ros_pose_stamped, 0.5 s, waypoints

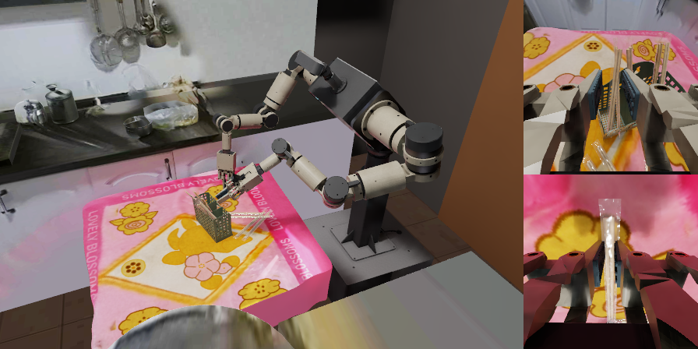R 491 -236 17, 10 14 -99, -81 59 0, 10. L 591 70 202, 82 -10 -56, -8 -99 7, 21. Camera 851 1239 1125, -29 -77 -56, -94 35 0
right_pose: {position: {x: 0.4907, y: -0.2357, z: 0.0170}, orientation: {x: -0.451, y: 0.889, z: 0.037, w: 0.077}}
right_gripper: {position: 0.0099}
left_pose: {position: {x: 0.5909, y: 0.0701, z: 0.2024}, orientation: {x: 0.882, y: -0.018, z: 0.468, w: 0.047}}
left_gripper: {position: 0.0212}

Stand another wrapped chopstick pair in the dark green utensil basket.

right_pose: {position: {x: 0.4291, y: -0.1946, z: 0.0173}, orientation: {x: -0.217, y: 0.972, z: 0.018, w: 0.084}}
right_gripper: {position: 0.0066}
left_pose: {position: {x: 0.5264, y: 0.0634, z: 0.2129}, orientation: {x: 0.908, y: 0.269, z: 0.295, w: 0.130}}
left_gripper: {position: 0.0359}
